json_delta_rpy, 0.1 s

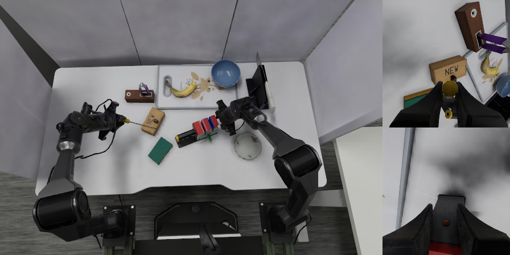R 373 -104 68, 12 19 -97, -92 -34 -18, 29. L 358 283 160, 36 -38 -85, 74 -44 51, 14. Camera 59 30 998, 30 -1 -95, -2 -100 0

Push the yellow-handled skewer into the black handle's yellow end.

{"right": {"grip": 0.28}, "left": {"position": {"x": -10.0, "y": -2.7, "z": -7.3}, "rotation": {"roll": -3.4, "pitch": 3.5, "yaw": 3.5}, "grip": 0.00}}
